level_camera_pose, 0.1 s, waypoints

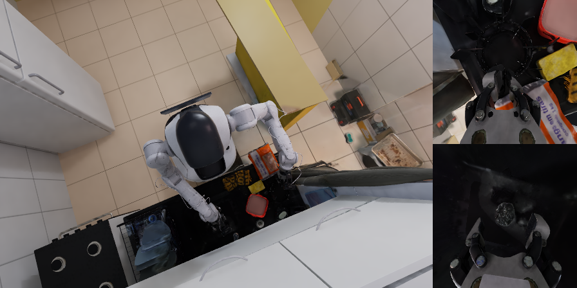R 25 1559 -247, 31 87 -39, -79 0 -62, 91. L 435 1463 23, 1 78 -62, -100 0 0, 3. Camera 1631, 0 98 20, 100 0 0
R506890188531587461421500438091 L609866256501578438400500500003

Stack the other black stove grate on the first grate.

R507892188531587461421500438090 L609865256500579439400500500036
